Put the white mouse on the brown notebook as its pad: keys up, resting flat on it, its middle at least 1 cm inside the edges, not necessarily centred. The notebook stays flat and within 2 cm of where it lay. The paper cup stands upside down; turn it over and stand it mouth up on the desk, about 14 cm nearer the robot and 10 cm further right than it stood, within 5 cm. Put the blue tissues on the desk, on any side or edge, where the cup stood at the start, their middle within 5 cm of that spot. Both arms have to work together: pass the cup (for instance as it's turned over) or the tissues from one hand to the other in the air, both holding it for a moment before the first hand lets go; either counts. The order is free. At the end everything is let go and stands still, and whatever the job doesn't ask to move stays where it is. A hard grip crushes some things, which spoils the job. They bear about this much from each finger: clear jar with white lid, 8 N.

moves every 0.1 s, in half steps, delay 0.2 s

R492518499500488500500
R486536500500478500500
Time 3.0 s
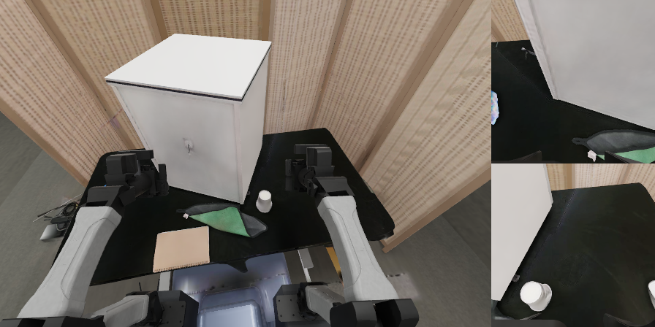C548 R547649351497566575600502502074 L421648348497565576600500504074

R468574497494456499500
R455614489484440498500
R447634488482426497500
R441638489484418498500
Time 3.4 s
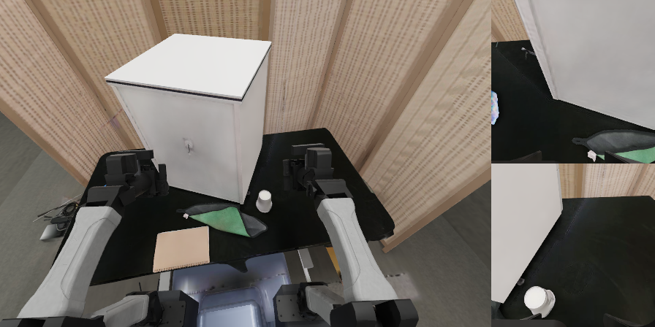C548 R544650354488562578599501514074 L421648348497564576600500504074

R442636485484416500500
R442628481486418500500
R439610489490432500500
R434596496492444501500
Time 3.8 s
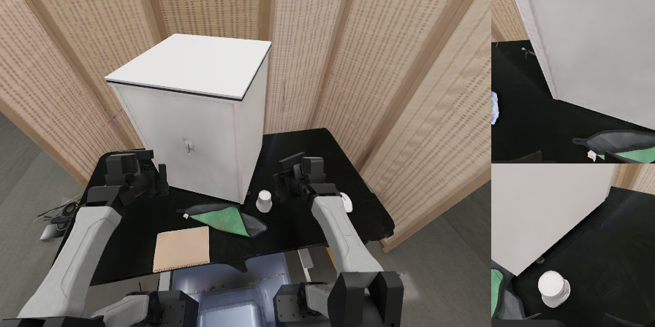C548 R536666355463565566587500549074 L421648348497564576600500504074

R444570512494468499500
R454548523496486499500
R475532516494496499500
R491526505492500499500
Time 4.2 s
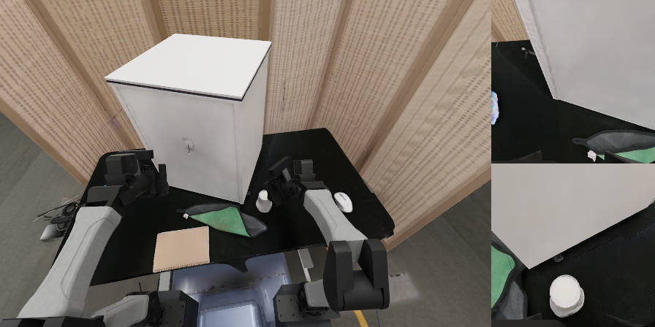C548 R528675358448565556573499568074 L421648348497564576600500504074

R501522494492500499500
R502522486492500501500
R502522486492500501500
R500522486492500501500
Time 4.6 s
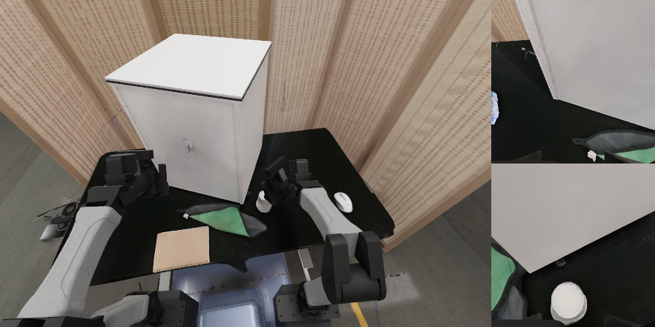C548 R525677360447565555572499570074 L421648348497564576600500504074

R500522486492498501500
R498522486492498501500
R498522486492498501500
R498522486492498501500
R498522486492498501500
R498522486492498501500
R498522486492498501500
R498520488492498501500
R500520490494500499500
R499518492
R501518492
R501516492
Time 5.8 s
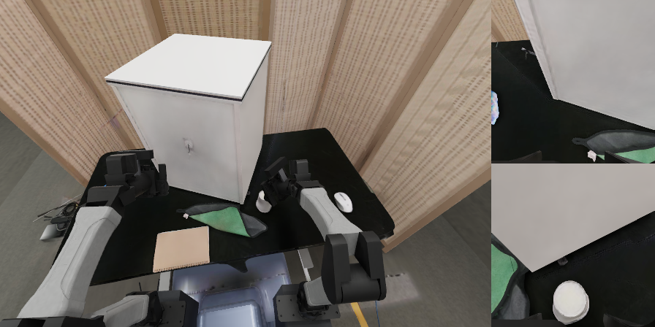C548 R525678359447566553571501570074 L421648348497564576600500504074

R503516494
R503516494
R503516494
R501516494
R501516494
R503514494
R503514494
R503514494
R503514494
R503514494
R501514494
R498552486490500498500
R495586477484502498500
R485594492486502498500
R472586508488502498500
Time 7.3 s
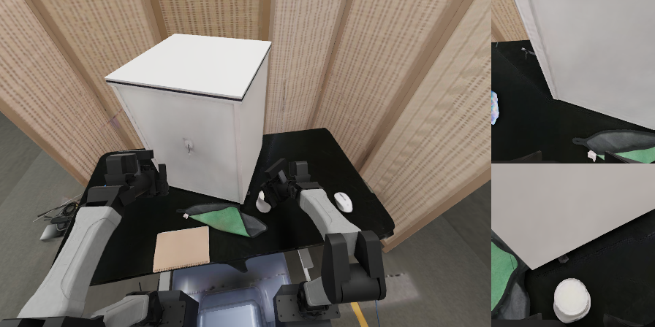C548 R525681358447566553571501570074 L421648348497564576600500504074

R466548535498502498500
R470522550504506499500
R483506542504506499500
R495490536506508499500
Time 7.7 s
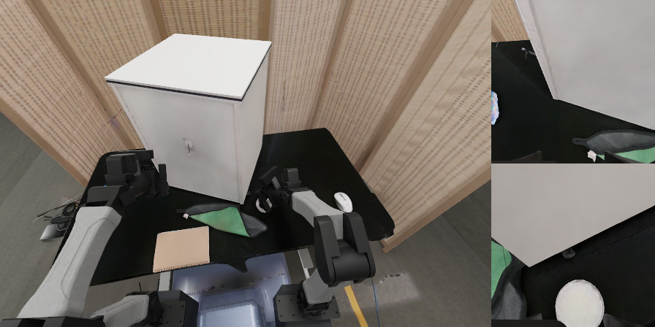C548 R520693359445568548569505572074 L421648348497564576600500504074

R499474530509506497500
R500466528510504498500
R500468528510504498495
R500470524510504500495
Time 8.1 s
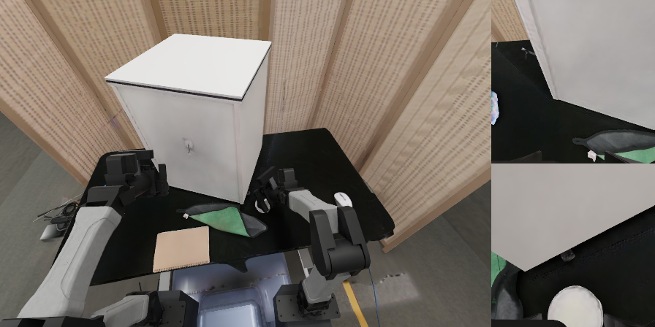C548 R519695361446569548570505571074 L421648348497564576600500504074

R500472524510504500495
R500472524508504499495
R500472524508504499495
R500472524508504499495
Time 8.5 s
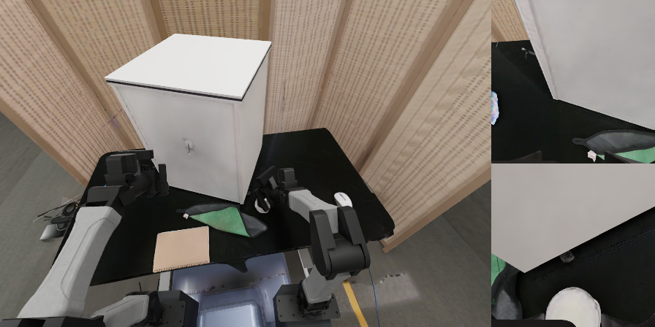C548 R519695361446569548570505571064 L421648348497564576600500504074

R500472524508504499495
R500470524510504500495
R500472524510504500495
R500472524508504499495
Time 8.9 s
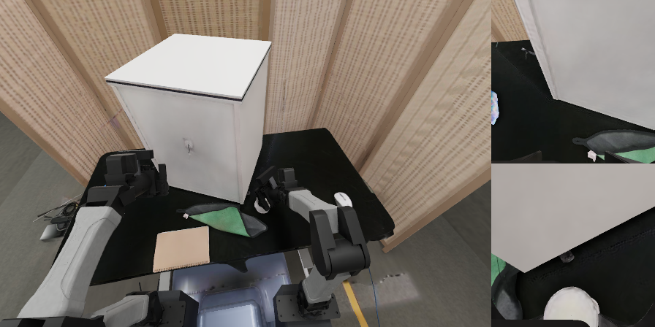C548 R519695361446569549570505571059 L421648348497564576600500504074

R500472524508504499509
R500472524510504500500
R500472524510504500500
R500472524508504499500
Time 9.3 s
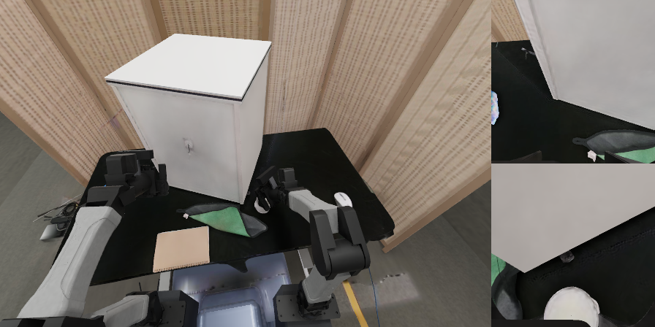C548 R519695361446569549570505571058 L421648348497564576600500504074

R500472524508504499500
R500472524510504500500
R500472524510504500500
R500472524508504499500
R501472522508504499500
R500472524510504500500
R500472524510504500500
R500472524508504499500
R501472522508504499500
R500472524510504500500
R514438528515506496500 L505494495496498487500
R529406533519508495500 L511488492491496476500
R539368520521506497500 L521484481485492455500
R547342513524502502500 L528488476477488440500
R543354486521504509500 L537494467471486425500
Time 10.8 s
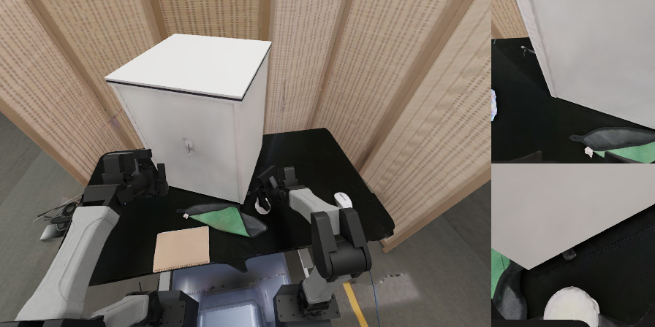C548 R520692359447571547571506571059 L422646346500566575600495505074

R528376462517506519500 L548492467470486417500
R499386439523508534500 L552486466469486412500
R475386427529512549500 L556480466469486410500
R446396407527514561500 L556492462466484408500
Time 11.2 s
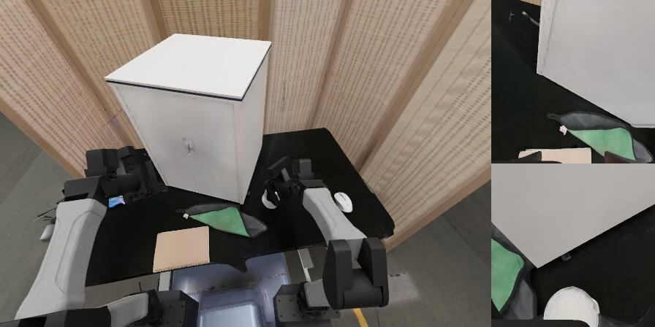C548 R527673355446565554573505568059 L425644339517574565592465516074

R425404395522514570500 L557504456460484407500
R403422404513516571500 L558496454460484407500
R387436418507516570500 L556492452458486404500
R376462449499520561500 L554482454462484407500
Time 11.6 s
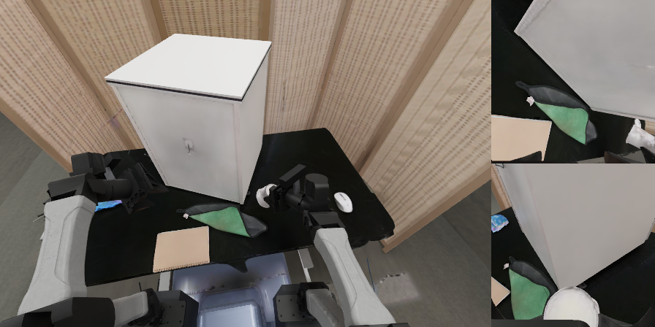C548 R519654342436532569575509566059 L431641332542571557568434531074

R378486477492528553500 L549476455464484407500
R381498498491534547500 L547472455464484407500
R389504511491540543500 L545466454465484410500
R400484521496540542500 L538468463472484417500
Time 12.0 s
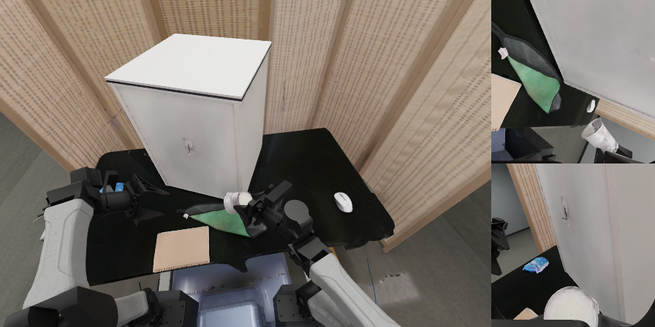C548 R491644330426503567565524572059 L438639325566557550532419550074

R407462524500540540500 L533472471475486425500
R435466526501536531500 L541482486479492440500
R454460525504530525500 L551492498481496453500
R484460524503524519500 L557506509473496465500
